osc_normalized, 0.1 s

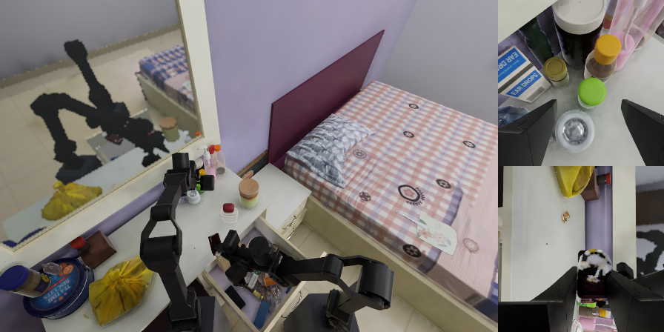R 186 143 116, 35 89 -30, 23 23 95, 20. L 474 264 99, 58 -2 -82, -3 -100 0, 59. Camera -97 46 885, 64 -1 -77, -2 -100 0

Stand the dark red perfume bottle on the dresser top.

[0.024, 0.019, -0.023, 0.007, 0.117, -0.054, 0.68, 0.000, 0.000, 0.000, 0.000, 0.000, 0.000, -0.36]
